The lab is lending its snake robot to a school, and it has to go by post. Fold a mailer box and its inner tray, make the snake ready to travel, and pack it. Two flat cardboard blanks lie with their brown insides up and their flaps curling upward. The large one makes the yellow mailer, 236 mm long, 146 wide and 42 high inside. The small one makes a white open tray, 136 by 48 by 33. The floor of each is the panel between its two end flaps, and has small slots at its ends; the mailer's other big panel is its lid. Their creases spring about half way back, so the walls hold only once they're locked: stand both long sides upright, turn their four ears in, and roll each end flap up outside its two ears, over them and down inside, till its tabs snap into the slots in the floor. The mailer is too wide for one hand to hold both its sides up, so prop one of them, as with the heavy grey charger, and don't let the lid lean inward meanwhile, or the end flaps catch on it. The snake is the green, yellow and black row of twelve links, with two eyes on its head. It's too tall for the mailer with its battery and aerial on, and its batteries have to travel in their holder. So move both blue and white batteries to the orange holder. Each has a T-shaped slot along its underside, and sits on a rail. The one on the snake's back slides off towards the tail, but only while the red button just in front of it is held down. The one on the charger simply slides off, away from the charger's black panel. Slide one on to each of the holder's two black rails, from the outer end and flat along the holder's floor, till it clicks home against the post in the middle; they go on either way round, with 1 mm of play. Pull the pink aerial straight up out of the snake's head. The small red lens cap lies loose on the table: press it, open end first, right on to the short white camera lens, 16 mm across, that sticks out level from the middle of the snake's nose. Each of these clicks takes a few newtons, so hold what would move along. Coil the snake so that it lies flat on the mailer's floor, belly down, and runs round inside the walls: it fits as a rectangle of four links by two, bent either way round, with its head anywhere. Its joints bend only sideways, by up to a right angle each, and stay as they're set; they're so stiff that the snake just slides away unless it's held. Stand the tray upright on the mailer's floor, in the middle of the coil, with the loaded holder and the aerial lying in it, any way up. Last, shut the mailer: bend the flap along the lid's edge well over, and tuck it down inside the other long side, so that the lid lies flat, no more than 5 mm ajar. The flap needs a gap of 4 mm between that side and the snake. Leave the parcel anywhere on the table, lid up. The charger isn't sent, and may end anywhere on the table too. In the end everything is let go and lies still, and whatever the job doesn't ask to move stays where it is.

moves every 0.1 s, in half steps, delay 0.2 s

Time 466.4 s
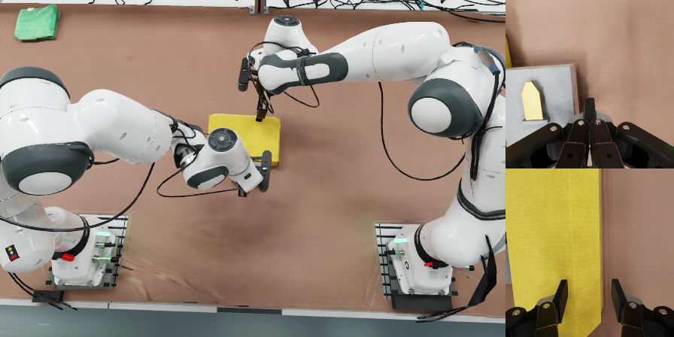C570 R505754392481595476509526596050e596633337 L497770334518598498487500401000e414620311

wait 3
R484500496502498502500
R468500490
R466502482
R468506476502498502500
R476510474498498502500
R484512472
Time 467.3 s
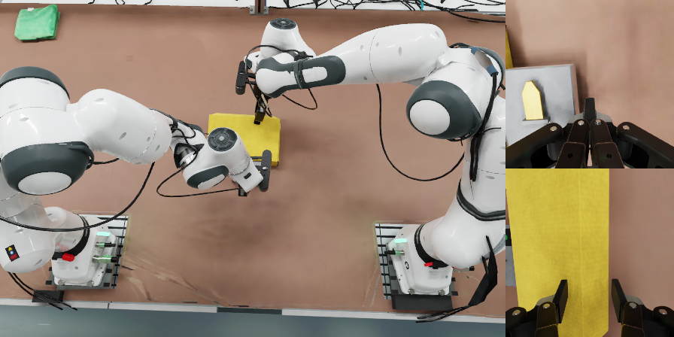C570 R502754389482595475508526596050e595633337 L497770334518598498487500401000e414620311

R488514466492500504500
R488518454488500504500
R486520442484500504500
R484520434480500504500
R484522428478500504500
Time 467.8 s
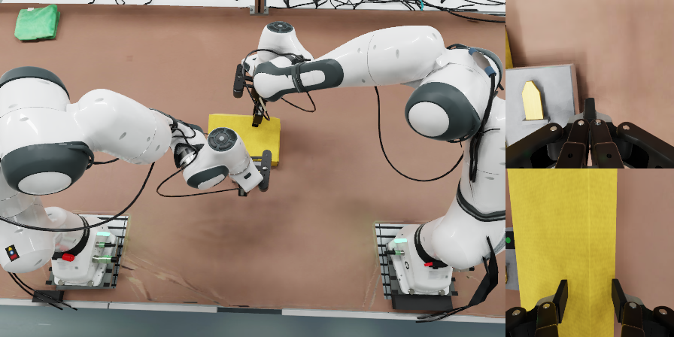C570 R502755387482595476507526596050e594633336 L497770334518598498487500401000e414620311

R482522424474502506500
R482518430476500506500
R484514440478500506500
R484510446482500506500
R484508458482500506500
